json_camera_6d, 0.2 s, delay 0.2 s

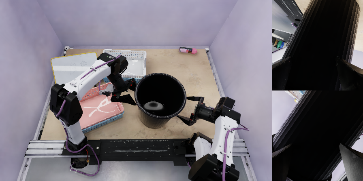R 224 81 731, -69 -24 68, -21 97 13, 92. L -4 37 742, 45 73 52, 22 -65 73, 89. Camera 857, 0 -48 -87
{"right": {"position": [0.224, 0.081, 0.731], "rotation": [0.691, 0.056, 0.720, -0.211, 0.969, 0.128], "gripper": 0.092}, "left": {"position": [-0.004, 0.037, 0.742], "rotation": [-0.866, 0.213, 0.453, 0.219, -0.653, 0.725], "gripper": 0.089}}

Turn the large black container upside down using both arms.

{"right": {"position": [0.212, 0.085, 0.725], "rotation": [0.629, 0.081, 0.773, -0.231, 0.969, 0.086], "gripper": 0.092}, "left": {"position": [0.023, 0.035, 0.736], "rotation": [-0.800, 0.267, 0.537, 0.270, -0.639, 0.720], "gripper": 0.088}}
